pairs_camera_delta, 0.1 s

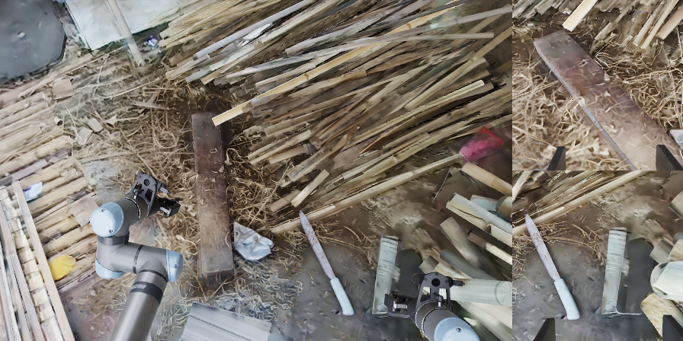R 392 321 1154, 4 -1 100, 100 9 -4, 87. L -272 75 1386, 31 -15 94, 86 46 -21, 76. Camera 1591, 0 -46 -89

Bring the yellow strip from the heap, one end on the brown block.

L: position x=+22 y=-74 z=+86 rotation rx=+5.9 ry=+5.7 rz=+9.0 grip=-1
